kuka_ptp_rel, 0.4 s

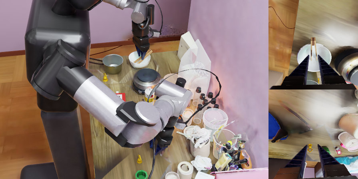R joints -59 -50 65 -93 -74 87 -53, 298 -206 60, -17 -5 -98, 31 -95 0, 39. L joints -32 74 -43 -87 73 66 49, 346 419 58, 8 3 -100, 34 -94 0, 33. Camera 104 -983 1110, 11 73 -67, 99 -14 0

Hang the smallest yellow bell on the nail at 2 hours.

R: PTP_REL {A1 2.59, A2 -3.17, A3 0.38, A4 -7.57, A5 1.01, A6 -0.60, A7 6.08}
R: GRIP(37.7)
L: GRIP(33.8)
